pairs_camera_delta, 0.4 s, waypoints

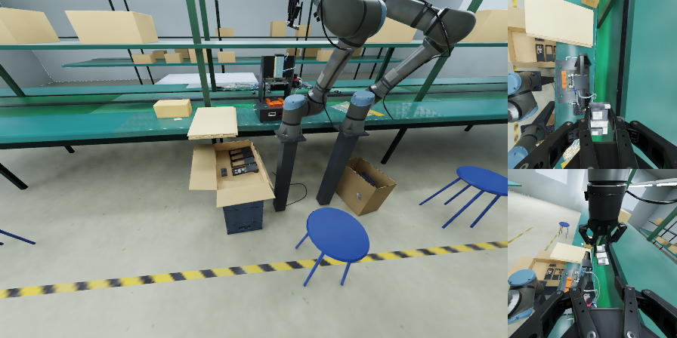R 366 -888 979, -85 32 42, -7 -85 52, 63. L 218 -878 1005, -11 54 83, -17 -84 52, 39. Camera 1254, 0 -78 -63

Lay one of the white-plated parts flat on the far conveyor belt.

R: position x=+0 y=+0 z=+0 grip=-1 | L: position x=+66 y=-1 z=-25 rotation rx=+1.1 ry=+7.3 rz=+2.4 grip=-39
